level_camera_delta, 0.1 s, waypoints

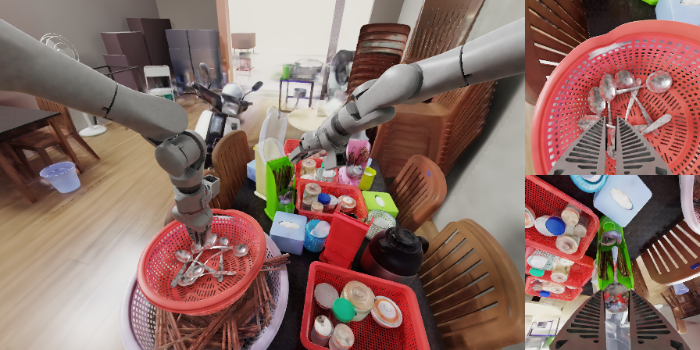R 127 390 651, -33 74 59, -91 -9 -40, 41. L -188 546 410, -8 99 9, 90 12 -42, 15. Base. Camera 746, 0 58 81, 100 -1 0

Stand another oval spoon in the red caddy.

R499500502501499499459 L499501499499499500499 B500500501
